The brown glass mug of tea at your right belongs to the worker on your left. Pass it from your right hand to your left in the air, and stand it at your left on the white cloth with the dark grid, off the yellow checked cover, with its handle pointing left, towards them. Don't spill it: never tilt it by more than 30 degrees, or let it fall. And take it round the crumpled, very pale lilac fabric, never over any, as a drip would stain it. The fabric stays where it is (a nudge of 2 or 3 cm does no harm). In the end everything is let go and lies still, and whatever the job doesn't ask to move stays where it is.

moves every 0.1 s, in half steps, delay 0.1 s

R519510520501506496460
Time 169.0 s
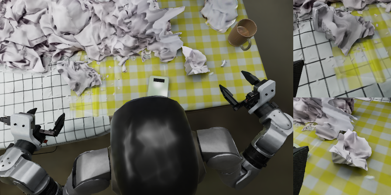C578 R564641295448527581585506552083e563645225 L427643270514556581598500483082e442640208

R541520541503512489460
R540520537501510489471
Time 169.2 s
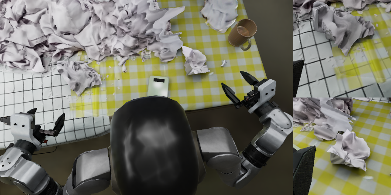C578 R565642297450527582586505551060e564645226 L427643270514556581598500483082e442640208

R543524539498512492490
R548526546497516495500
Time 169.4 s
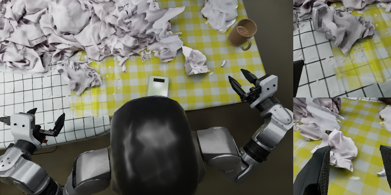C578 R569644301454528584588503547042e565646229 L427643270514556581598500483082e442640208

R549526549497518497500
R551526549497518497500
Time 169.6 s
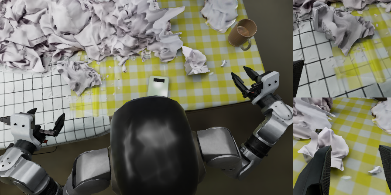C578 R573646305458529586590502543041e566646231 L427643270514556581598500483082e442640208

R554528550495518497500
R553526549497518495500
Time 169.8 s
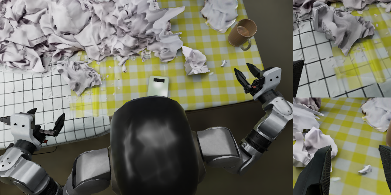C578 R577649309463530588593503538041e567646235 L427643270514556581598500483082e442640208

R553526549495518495500
R550524545497518497500
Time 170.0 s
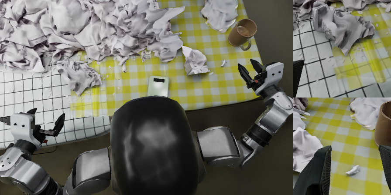C578 R582651313468531590595503533041e568646238 L427643270514556581598500483082e442640208

R546520544497516497500
R532514531497510497500
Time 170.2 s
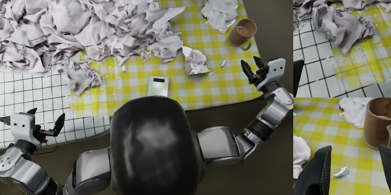C578 R586654317473532591596503527041e569646242 L427643270514556581598500483082e442640208

R527508526499508494500
R522506523499506496500
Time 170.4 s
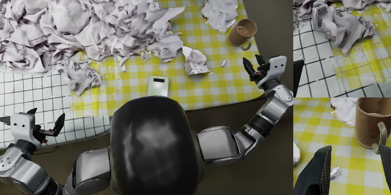C578 R589656320477534591597503524041e569646244 L427643270514556581598500483082e442640208

R520502524501506496500
R517500520501504496500
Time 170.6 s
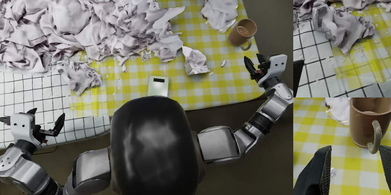C578 R591657321479535591598503522041e570646246 L427643270514556581598500483082e442640208

R515498517501504496500
R512496516
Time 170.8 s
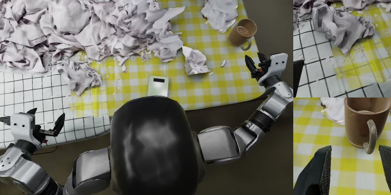C578 R592658323480535592598503520041e570645247 L427643270514556581598500483082e442640208

R510494516501502496500
R510492516
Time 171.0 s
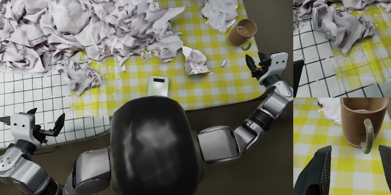C578 R593659323481536592598503519041e570645248 L427643270514556581598500483082e442640208

R510492514501502496500
R509492512
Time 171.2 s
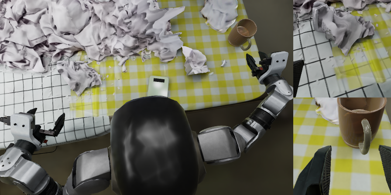C578 R594659324482536592598503518041e570645249 L427643270514556581598500483082e442640208

R504490509
R502488510
